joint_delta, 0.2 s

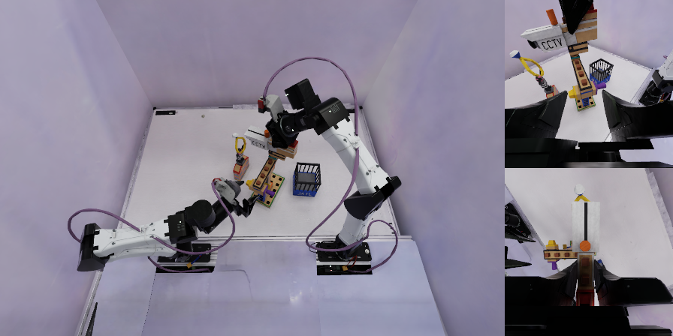R joints 35 102 126 -74 -18 -19, 306 -42 320, 31 59 -74, 87 -49 -2, 31. L joints -76 39 27 11 -31 0, 155 51 252, 71 -70 -1, -70 -71 -1, 70. Camera -178 27 953, 51 1 -86, 0 -100 -2

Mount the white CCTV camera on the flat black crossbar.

R498501462472507501469 L500500500500500500501
